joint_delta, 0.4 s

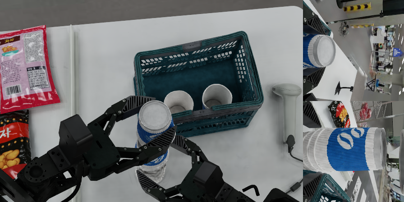R joints 1 -41 37 -116 -22 8 3, 369 -7 178, 62 71 -34, 75 -66 -1, 90. L joints -12 33 -16 -145 37 52 -17, 387 -40 390, 47 -85 -26, -87 -49 6, 62. Camera 132 6 1170, 34 -3 -94, -9 -100 0

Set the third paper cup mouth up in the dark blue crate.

R601373428417440447485502 L387307625716747691537498
